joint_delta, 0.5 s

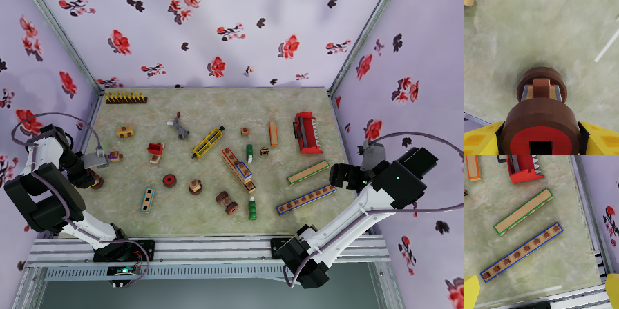R joints -54 58 81 -89 -21 -39, 151 -410 280, 51 -9 -85, -19 -98 0, 93. L joints 32 96 68 -61 0 92, 251 461 73, 2 1 -100, -86 -51 -2, 51. Camera -121 -44 912, 48 -3 -88, -2 -100 2

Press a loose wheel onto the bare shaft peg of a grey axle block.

L501503498503505503517
